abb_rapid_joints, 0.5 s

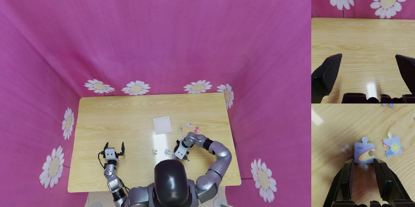R joints -69 -53 81 11 6 -24 57, 200 -77 14, -30 41 -86, 67 74 12, 28. L joints 7 23 33 -26 -25 32 -27, 271 278 99, 94 -9 -31, -9 -100 2, 82. Camera 53 55 1151, 39 -3 -92, -9 -100 -1
T_ROB_R: MoveAbsJ [-68.5,-53.4,81.4,10.6,5.8,-24.3,56.7], vmax, fine, tool0;
T_ROB_R: g_MoveTo 28.1;
T_ROB_L: MoveAbsJ [6.6,23.4,33.1,-26.4,-24.5,32.5,-27.1], vmax, fine, tool0;
T_ROB_L: g_MoveTo 81.8;

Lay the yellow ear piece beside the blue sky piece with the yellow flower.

T_ROB_R: g_MoveTo 43.1;
